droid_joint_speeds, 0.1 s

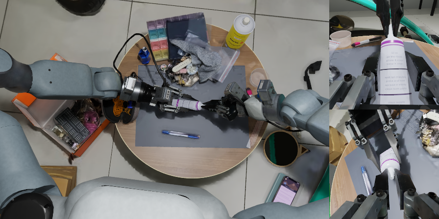R joints -110 -40 32 116 92 10 -33, 328 -127 123, 5 77 -64, 87 -35 -35, 10. L joints 160 52 -75 -98 -66 -37 20, 329 -98 100, -8 -97 -21, -100 9 0, 32. Camera 142 -20 1064, 17 2 -99, 12 -99 0

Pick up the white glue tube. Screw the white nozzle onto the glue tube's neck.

[0.00, 0.00, 0.00, -0.01, -0.04, 0.03, -0.01, 1.00, 0.00, 0.00, 0.00, 0.00, 0.00, 0.00, 0.00, 1.00]
